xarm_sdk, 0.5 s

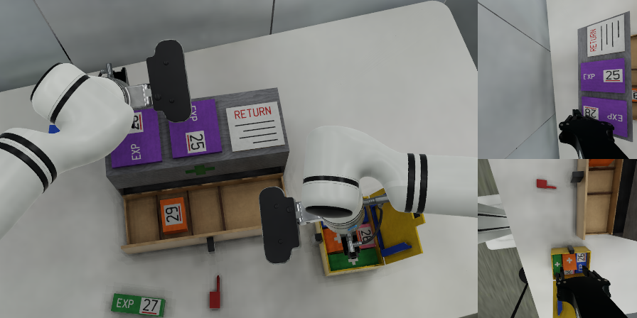R 294 -172 76, -2 -25 -97, 100 -9 0, 53. L 559 128 160, 46 -4 -88, -88 6 -47, 0. Camera 164 37 900, 33 -7 -94, -22 -98 0
right.set_servo_cartesian([293.9, -171.6, 75.6, -180.0, 14.4, 84.8])
right.set_gripper_position(728)
left.set_servo_cartesian([558.5, 127.8, 159.6, -152.2, -0.3, -94.3])
left.set_gripper_position(0)

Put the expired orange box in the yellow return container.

right.set_servo_cartesian([291.7, -169.7, 57.8, -180.1, 23.8, 85.7])
right.set_gripper_position(740)
left.set_servo_cartesian([558.6, 127.8, 159.8, -152.2, -0.2, -94.3])
